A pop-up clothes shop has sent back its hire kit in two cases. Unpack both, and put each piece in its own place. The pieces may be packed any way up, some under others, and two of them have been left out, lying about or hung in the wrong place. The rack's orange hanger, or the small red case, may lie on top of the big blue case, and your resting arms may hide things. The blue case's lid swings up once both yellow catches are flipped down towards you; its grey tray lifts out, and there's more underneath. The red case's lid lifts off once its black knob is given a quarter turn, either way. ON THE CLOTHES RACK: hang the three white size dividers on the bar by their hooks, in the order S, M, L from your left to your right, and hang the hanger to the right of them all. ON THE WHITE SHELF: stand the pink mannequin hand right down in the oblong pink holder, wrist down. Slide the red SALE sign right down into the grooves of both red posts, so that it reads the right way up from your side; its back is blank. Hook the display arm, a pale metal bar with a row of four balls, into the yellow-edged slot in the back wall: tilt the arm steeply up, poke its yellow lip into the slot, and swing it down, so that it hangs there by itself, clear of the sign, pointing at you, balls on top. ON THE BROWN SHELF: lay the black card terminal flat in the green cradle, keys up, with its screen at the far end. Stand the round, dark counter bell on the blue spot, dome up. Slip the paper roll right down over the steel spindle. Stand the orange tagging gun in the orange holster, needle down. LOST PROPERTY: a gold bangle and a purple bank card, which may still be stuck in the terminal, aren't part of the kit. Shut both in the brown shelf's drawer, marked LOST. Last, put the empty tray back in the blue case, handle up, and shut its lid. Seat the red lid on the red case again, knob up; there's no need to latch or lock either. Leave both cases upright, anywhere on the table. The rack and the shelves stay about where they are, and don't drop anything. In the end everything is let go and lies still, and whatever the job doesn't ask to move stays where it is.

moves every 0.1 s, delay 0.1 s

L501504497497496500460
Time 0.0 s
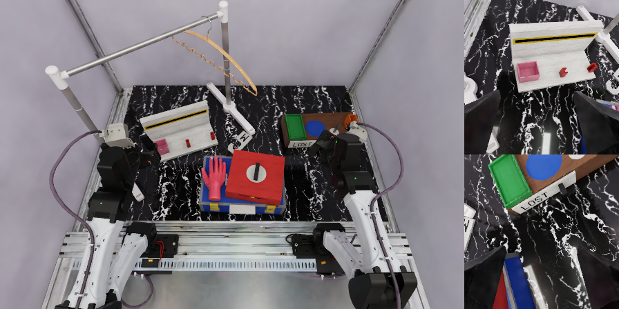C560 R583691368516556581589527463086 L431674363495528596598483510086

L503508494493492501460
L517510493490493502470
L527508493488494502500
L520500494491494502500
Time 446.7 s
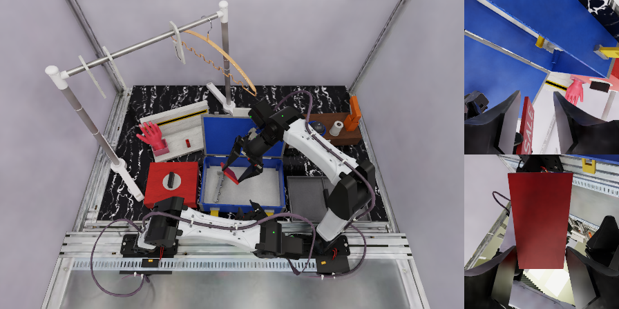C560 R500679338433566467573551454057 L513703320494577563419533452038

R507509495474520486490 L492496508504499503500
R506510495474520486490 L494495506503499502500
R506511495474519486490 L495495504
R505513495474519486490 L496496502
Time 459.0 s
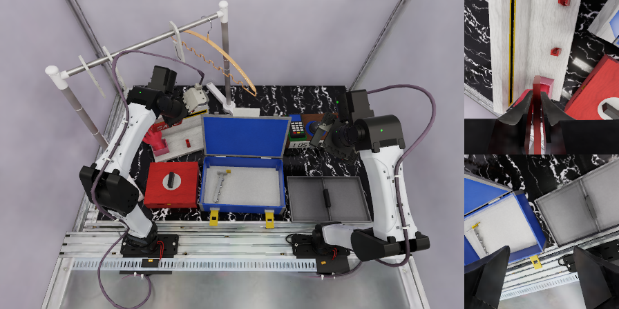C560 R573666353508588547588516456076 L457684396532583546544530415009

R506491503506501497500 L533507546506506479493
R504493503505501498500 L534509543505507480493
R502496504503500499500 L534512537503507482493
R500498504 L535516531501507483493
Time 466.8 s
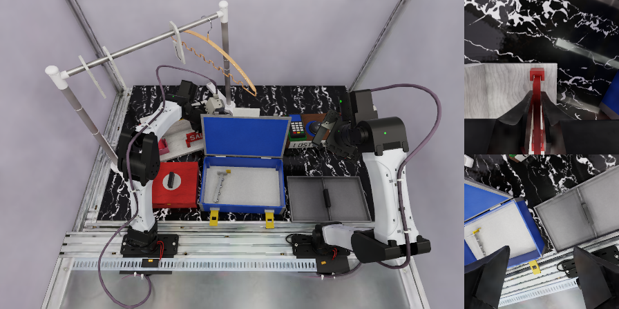C560 R574664354510586551589516456076 L479719408560578520534498406009

L500506501
L500504503
L500504502
L500506502
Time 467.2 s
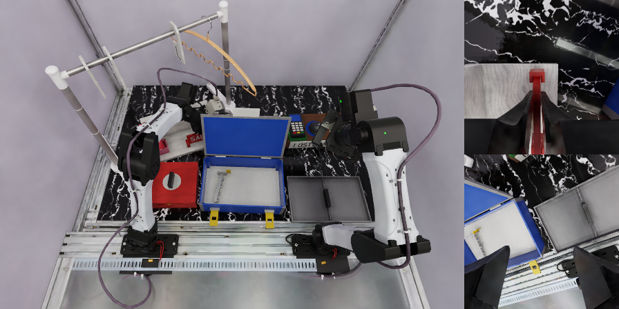C560 R574664354510586551589516456076 L479722408560578520534499406009

L500507501
L500506501
L500506500499500499493
L499506500
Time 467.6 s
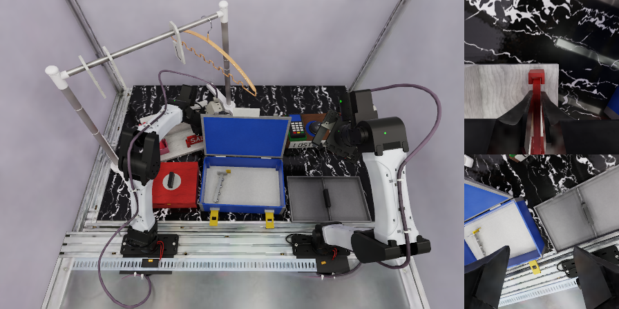C560 R574664354510586551589516456076 L479724407560578520534498406009

L499505499
L499503499
L499503498
L499503498
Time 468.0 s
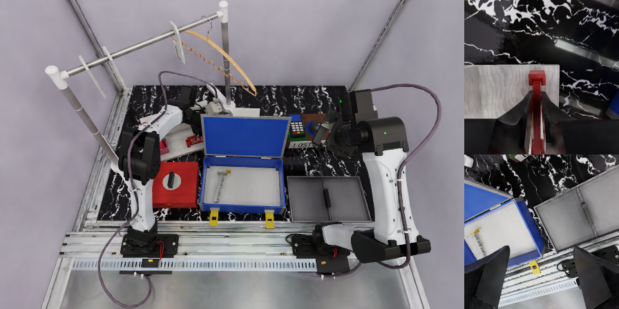C560 R574664354510586551589516456076 L480725408561577520534498406009

L499503498
L499503497
L499503498
L499503497
L499503498
R498501500500496499470 L499503498499500501518
R496502501499492497470 L499503498499500501518
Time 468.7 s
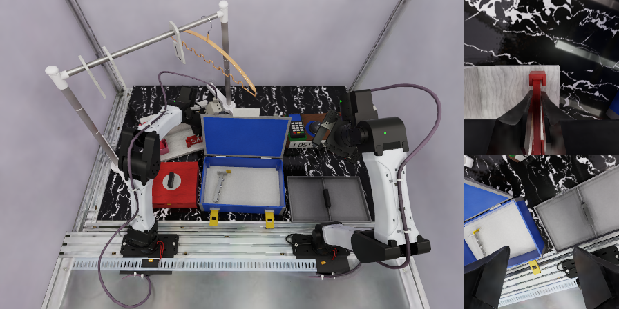C560 R574664354510586551589516456068 L480725408561577520534498406009

R491506501498485495478 L498503496498500501516
R486509502497480494500 L498502496
R481512503495475493500 L496494494497500501500
R479515505495472492500 L495487492496500501500
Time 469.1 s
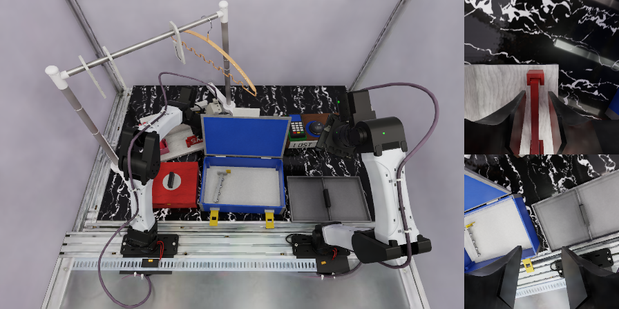C560 R572665353507586550594511468046 L479726407561577519534497406025

R478517507495471491500 L493477493497500502500
R477518507495471491500 L491467495
R477517508495471492500 L486457501502497502500
R477517508495471492500 L480452503504494503500
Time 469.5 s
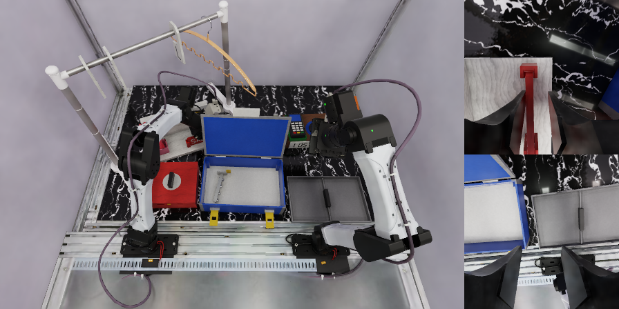C560 R567668353502588547600503491046 L478725405559579516534493406025

R478517508496472492500 L469450504506489505500
R478517507496473493500 L461448505509485507500
R482514506497478494500 L464452505509485507500
R482513506497479495500 L463455501508483506500
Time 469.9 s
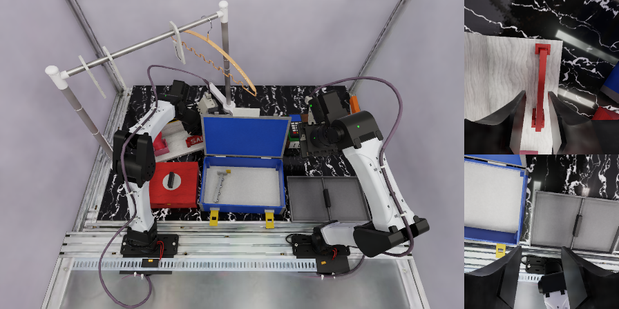C560 R561672354497590543598495518046 L468714407552581526544501410025

R482514505497478495500 L462461495506483506500
R482514505497480495500 L466469492503484505500
R480516505497478494500 L471463491505485502500
R478516505497475494500 L478458489506487499500
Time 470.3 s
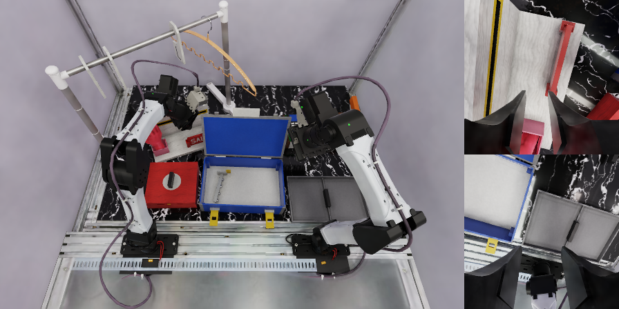C560 R557674354494591540593490535046 L459707407544582537555508417025

R476518505497472493500 L487455480507488494500
R475519505496471493500 L492451475509489490500
R477518505497473494500 L491457468508488489500
R478517505497476495500 L488462466508487488500
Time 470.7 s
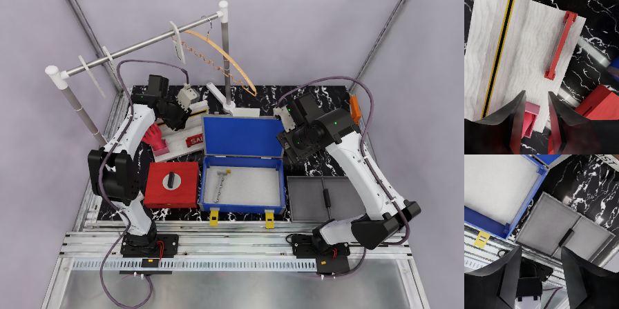C560 R552678355491593536581486557046 L455698400543578545564509424025

R480516504497478495500 L486467465507487488500
R484512503498483497500 L491475476506490490500
R484513502498483497500 L491477476505491491500
R484513502498483497500 L490479474505490490500
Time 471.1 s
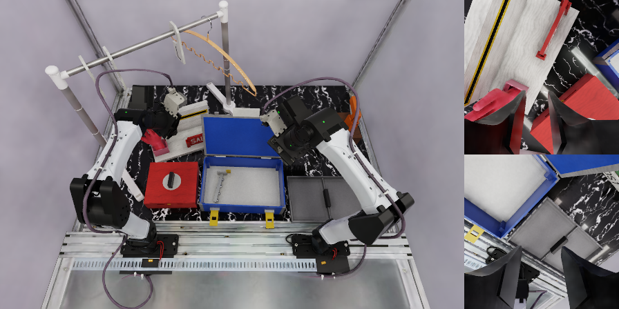C560 R548680355489594533570483570046 L450692390542573553573508432025

R481515502497481496500 L485482465504489490500
R477518502496477495500 L482478462505488490500
R475520502496474494500 L484476463506488490500
R473521502496471495500 L488481471505491491500
